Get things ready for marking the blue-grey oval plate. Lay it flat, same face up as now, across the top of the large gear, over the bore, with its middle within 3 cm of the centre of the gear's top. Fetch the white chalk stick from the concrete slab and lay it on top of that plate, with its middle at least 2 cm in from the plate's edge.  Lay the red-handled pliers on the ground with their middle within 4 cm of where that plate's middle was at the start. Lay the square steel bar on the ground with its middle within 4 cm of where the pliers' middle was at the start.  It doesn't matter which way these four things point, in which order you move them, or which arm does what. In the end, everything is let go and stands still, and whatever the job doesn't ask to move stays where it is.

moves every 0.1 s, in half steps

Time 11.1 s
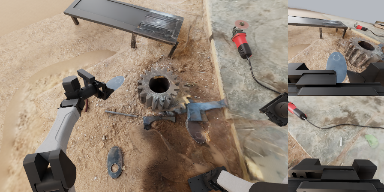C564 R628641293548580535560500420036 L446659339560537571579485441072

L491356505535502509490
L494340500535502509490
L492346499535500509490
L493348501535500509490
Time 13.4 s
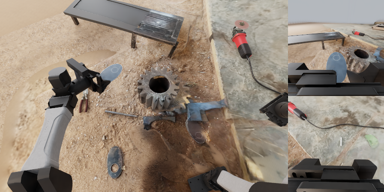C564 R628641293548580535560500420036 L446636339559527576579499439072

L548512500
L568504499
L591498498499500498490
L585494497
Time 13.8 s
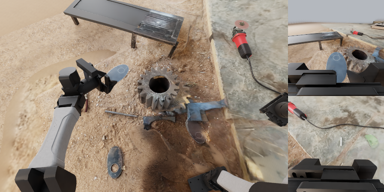C564 R628641293548580535560500420036 L457638339561528574577499437072

L580488497499494496490
L571480499500490497490
L560478498500488497490
L560478495500488497490
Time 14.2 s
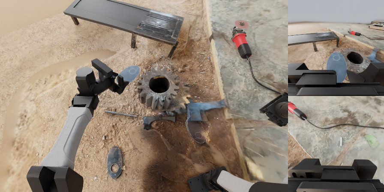C564 R628641293548580535560500420036 L470638339562529573577499436072

L570478495503490497490
L563480493503490497490
L569482490503490497490
L571484491503490497490
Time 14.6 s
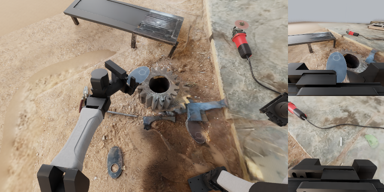C564 R628641293548580535560500420036 L483639338562529573576499436072

L562484491503490497490
L564486492503490497490
L567494492502488496490
L559500494502488496490
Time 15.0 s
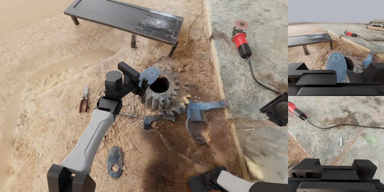C564 R628641293548580535560500420036 L496639336562527573576500436072

R515504505 L561510494502488496490
R532508509 L565520496500490497490
R538510510 L552526499500488497490
R557514517502502499500 L537544502497488497490
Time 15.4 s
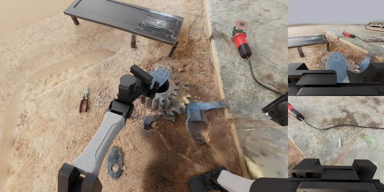C564 R632643294549581534558499419036 L507640334562526574576500435071

R568516523 L520554504497488497490
R576516529503500500500 L507558508497488497490
R580522531503500500500 L499560508499490498490
R579524532 L494556508499490498490
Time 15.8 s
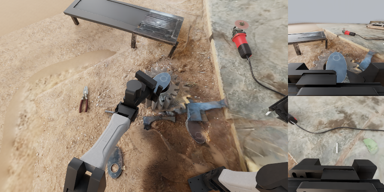C564 R644646297549581532556498417036 L510649334562527574577500436071

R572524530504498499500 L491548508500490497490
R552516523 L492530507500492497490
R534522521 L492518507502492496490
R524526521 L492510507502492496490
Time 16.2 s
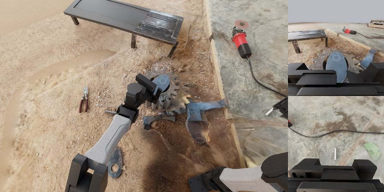C564 R652650300550581532556499417036 L510654334561527575577500437071

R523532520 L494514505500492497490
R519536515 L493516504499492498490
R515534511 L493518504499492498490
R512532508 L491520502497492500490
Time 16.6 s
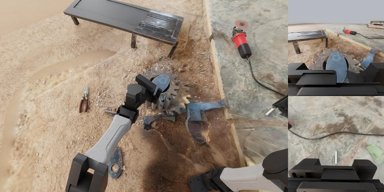C564 R654652303551579534556499417036 L510654335561526575577500437071

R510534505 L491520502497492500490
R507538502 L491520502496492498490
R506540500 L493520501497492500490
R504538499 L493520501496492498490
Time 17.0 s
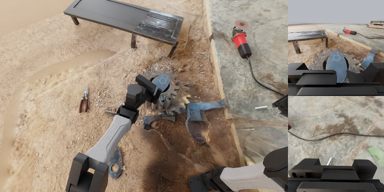C564 R656654305551578535556500417036 L510655335561525575578500437071

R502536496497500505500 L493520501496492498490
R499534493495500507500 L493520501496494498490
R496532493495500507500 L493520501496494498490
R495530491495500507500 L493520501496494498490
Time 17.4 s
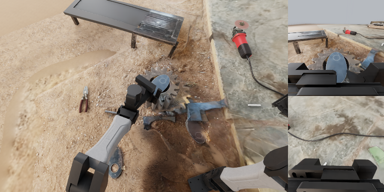C564 R657654305551578535556500417036 L510655335561524575578500437071

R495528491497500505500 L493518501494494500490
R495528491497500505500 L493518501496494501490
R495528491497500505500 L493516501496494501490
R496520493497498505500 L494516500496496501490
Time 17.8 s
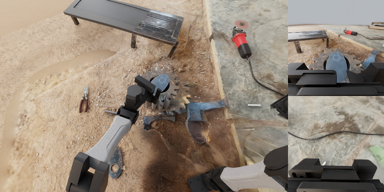C564 R656657304550580533556499417036 L510655335560524577579499439071

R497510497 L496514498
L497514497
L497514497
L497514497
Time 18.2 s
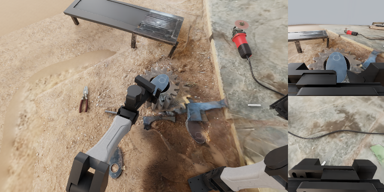C564 R656658304549580534557500418036 L510655335559524577579499439071

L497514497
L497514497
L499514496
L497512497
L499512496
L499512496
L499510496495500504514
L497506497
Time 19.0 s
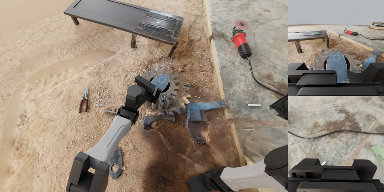C564 R656658304549580534557500418036 L510655335559524577579499439072

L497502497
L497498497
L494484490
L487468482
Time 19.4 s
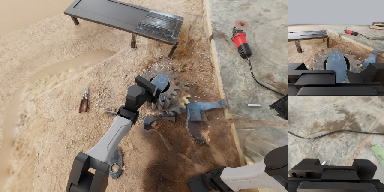C564 R656658304549580534557500418036 L510656335559524577580499439073

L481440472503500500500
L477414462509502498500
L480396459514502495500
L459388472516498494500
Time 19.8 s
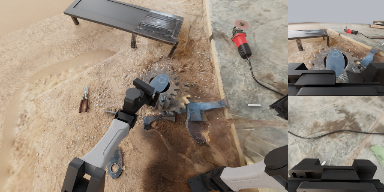C564 R656658304549580534557500418036 L507655330558526577580499440073

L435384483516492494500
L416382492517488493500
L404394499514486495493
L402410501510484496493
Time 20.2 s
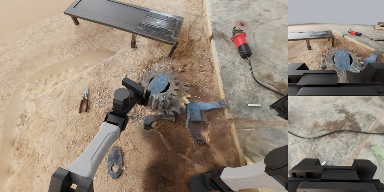C564 R656658304549580534557500418036 L494649330552525582585499447066

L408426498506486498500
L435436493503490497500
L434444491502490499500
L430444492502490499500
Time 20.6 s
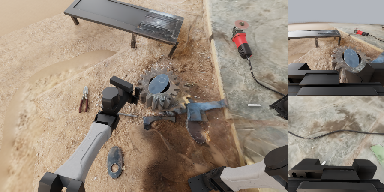C564 R656658304549580534557500418036 L482649331545528585589498454066

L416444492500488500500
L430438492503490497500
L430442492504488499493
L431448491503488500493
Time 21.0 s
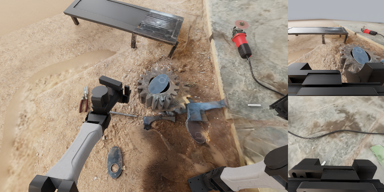C564 R656658304549580534557500418036 L470650331537532587592497462059

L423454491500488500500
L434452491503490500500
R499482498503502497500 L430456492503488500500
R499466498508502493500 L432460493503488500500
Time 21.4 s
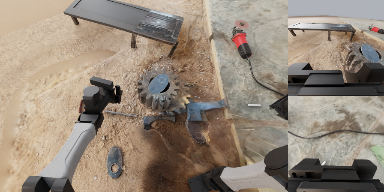C564 R656658304549580534557500418036 L458654331529537588595496470060

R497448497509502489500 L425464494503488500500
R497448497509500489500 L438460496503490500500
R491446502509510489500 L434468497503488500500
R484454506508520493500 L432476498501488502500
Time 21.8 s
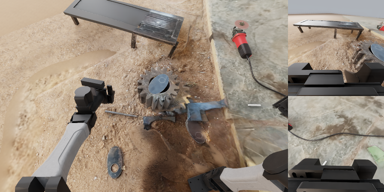C564 R656652304552577536556501417036 L447656331522539589597496478060

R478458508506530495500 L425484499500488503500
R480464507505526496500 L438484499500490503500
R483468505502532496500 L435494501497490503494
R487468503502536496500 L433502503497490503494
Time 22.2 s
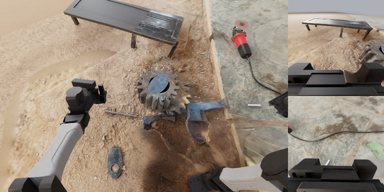C564 R651652305555578531548502412036 L436657331514542590599496486054

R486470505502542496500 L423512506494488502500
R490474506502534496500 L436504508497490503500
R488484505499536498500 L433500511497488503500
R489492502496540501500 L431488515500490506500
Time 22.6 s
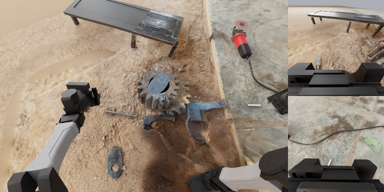C564 R648649307559577524535503406036 L425666329506549587600496495053

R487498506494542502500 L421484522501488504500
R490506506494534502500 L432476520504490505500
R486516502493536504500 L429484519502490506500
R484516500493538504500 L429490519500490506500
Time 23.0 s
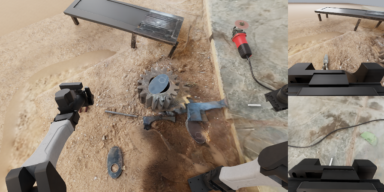C564 R646649309560578515521502402036 L414670330499552586600496504053

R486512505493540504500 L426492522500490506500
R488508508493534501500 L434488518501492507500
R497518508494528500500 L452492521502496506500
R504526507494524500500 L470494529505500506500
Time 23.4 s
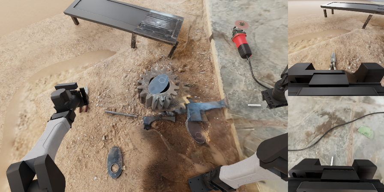C564 R643651310560580506508502400036 L405675331492555583599497511053

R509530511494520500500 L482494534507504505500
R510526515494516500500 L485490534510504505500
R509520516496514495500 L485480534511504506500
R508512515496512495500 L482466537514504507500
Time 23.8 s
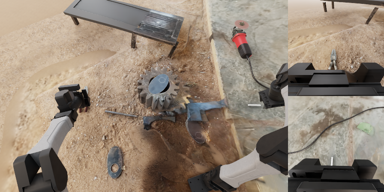C564 R644656312559581501501500400036 L405683331493559581599497512053

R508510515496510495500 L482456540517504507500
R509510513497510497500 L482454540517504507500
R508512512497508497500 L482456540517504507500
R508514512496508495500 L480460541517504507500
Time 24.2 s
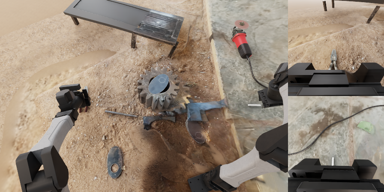C564 R644657313559581499499500400036 L404685333492559581599497512053

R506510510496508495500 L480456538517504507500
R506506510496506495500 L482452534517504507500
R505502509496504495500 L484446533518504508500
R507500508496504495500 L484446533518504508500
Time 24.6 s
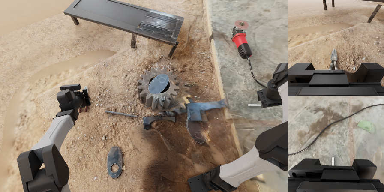C564 R644658313559581498498500400036 L404686333492559580599497512053

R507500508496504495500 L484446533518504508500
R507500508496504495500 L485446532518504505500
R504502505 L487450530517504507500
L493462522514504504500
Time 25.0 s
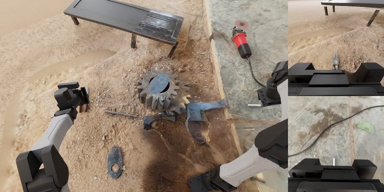C564 R645658314560580497496499400036 L402681336490554584599499512053

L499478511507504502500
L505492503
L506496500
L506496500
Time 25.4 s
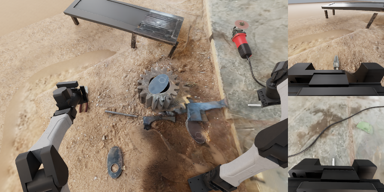C564 R645658314560580496496498400036 L401680337491552585599500511053

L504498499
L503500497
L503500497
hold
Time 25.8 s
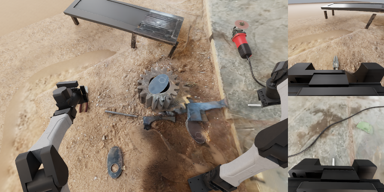C564 R645658314560580496496498400036 L401679338491552585599500510053

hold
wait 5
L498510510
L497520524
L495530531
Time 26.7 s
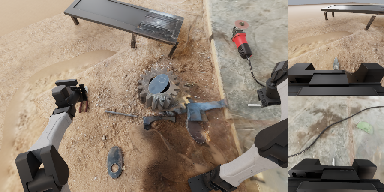C564 R645658314560580496496498400036 L401677340491550586599500510053

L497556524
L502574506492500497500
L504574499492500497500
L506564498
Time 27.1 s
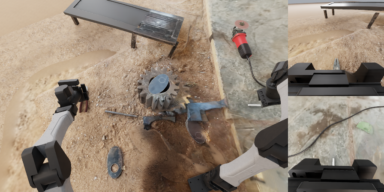C564 R645658314560580496496498400036 L400683342491552585599500510053

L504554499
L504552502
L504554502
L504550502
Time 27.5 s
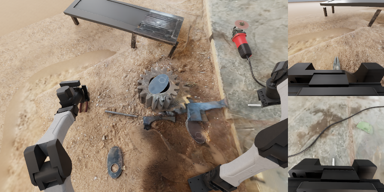C564 R645658314560580496496498400036 L400686342492553585599500510053

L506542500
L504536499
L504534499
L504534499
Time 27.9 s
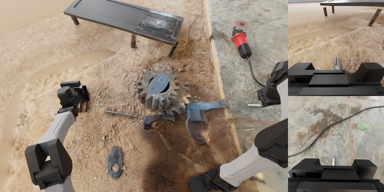C564 R645658314560580496496498400036 L400687343492552585599500510053

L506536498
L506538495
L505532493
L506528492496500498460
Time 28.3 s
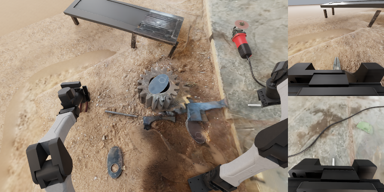C564 R645658314560580496496498400036 L400688344492549587600500510047

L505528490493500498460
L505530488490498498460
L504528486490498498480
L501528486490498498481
